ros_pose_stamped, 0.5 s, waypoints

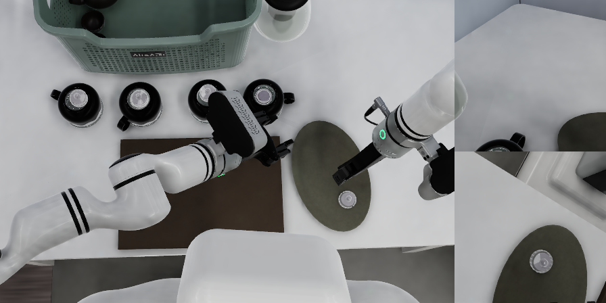R 254 -185 102, -14 25 -96, -47 83 28, 28. L 332 -74 88, 38 -63 -67, -87 -49 -3, 38. Camera 71 21 1014, 24 -1 -97, -4 -100 0
right_pose: {position: {x: 0.2542, y: -0.1855, z: 0.1021}, orientation: {x: 0.253, y: -0.957, z: -0.139, w: 0.035}}
right_gripper: {position: 0.0281}
left_pose: {position: {x: 0.3322, y: -0.0742, z: 0.0880}, orientation: {x: 0.787, y: -0.467, z: 0.357, w: 0.190}}
left_gripper: {position: 0.0381}

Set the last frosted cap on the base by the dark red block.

right_pose: {position: {x: 0.2785, y: -0.2561, z: 0.1096}, orientation: {x: 0.252, y: -0.957, z: -0.141, w: 0.036}}
right_gripper: {position: 0.0280}
left_pose: {position: {x: 0.2638, y: -0.1064, z: 0.0815}, orientation: {x: 0.753, y: -0.556, z: 0.292, w: 0.199}}
left_gripper: {position: 0.0386}
